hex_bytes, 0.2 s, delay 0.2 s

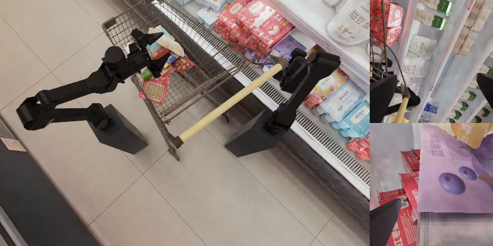R 558 969 597, 27 42 86, -31 89 -34, 86. L -70 646 448, 81 0 59, -20 -94 28, 86. Camera 1149, 1 97 24, 100 -1 0

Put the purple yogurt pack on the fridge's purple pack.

80588F8197D07F981F005800800800800800800015
